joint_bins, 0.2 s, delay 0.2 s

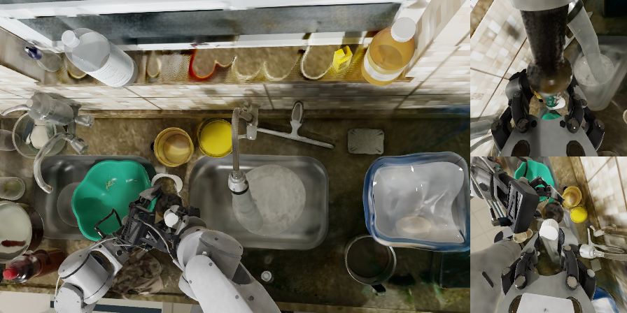R joints 83 -90 -51 -91 71 -26 42, 392 78 375, 23 50 -83, 93 -38 3, 34. L joints 67 -52 -88 -134 45 -31 -60, 432 133 269, 68 -62 -38, -72 -50 -47, 71. Camera 450 -194 1290, 9 16 -98, 3 -99 -16

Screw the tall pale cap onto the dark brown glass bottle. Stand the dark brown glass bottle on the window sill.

126 132 133 127 170 187 121 49 128 128 128 128 129 128 128 63
